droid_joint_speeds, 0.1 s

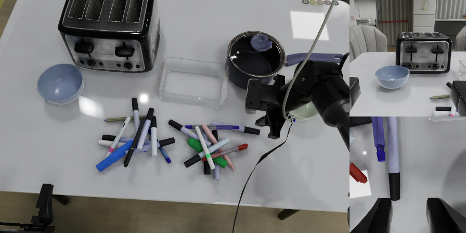R joints 5 108 -86 8 60 -76, 401 -231 94, 12 15 -98, 98 -18 9, 31. L joints -2 2 0 1 4 -3, 181 284 193, 100 -3 4, -2 -100 -5, 88. Camera 111 -14 692, 42 1 -91, 3 -100 0

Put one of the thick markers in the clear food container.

[0.13, 0.18, 0.07, -0.04, -0.10, 0.14, 0.66, 0.00, 0.00, 0.00, 0.00, 0.00, 0.00, 0.00]
